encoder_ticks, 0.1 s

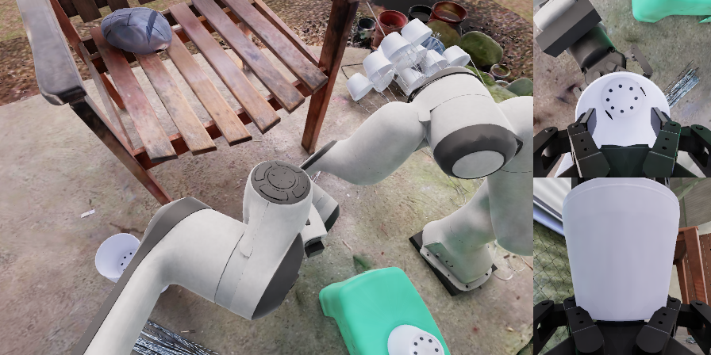R joints 46 36 14 -128 122 76 147, 116 133 277, -41 77 50, 88 47 -1, 62. L joints -19 -32 -44 -133 -22 102 1, 133 101 347, -5 10 -99, -99 12 6, 62. Camera 18 156 969, 42 -22 -88, -45 -89 0
2566,2454,2207,588,3435,2908,3717,62,1835,1688,1542,530,1803,3209,2056,62

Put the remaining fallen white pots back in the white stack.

2566,2454,2207,588,3435,2908,3717,63,1838,1689,1542,537,1804,3204,2055,62
